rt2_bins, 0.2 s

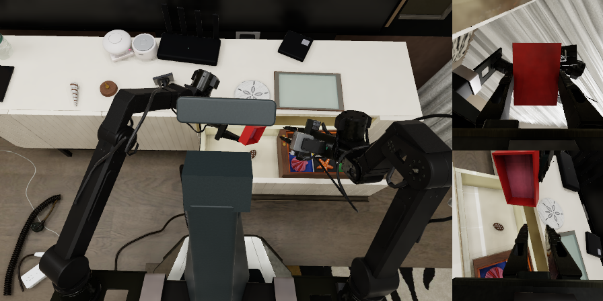R 349 -163 287, 47 76 -45, 84 -22 50, 24. L 355 -70 273, -33 -92 -21, 66 -39 65, 54. Camera -5 -12 1069, 36 0 -93, 3 -100 1

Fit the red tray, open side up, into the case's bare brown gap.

0 126 137 131 128 128 128 198 131 128 132 122 137 132 129
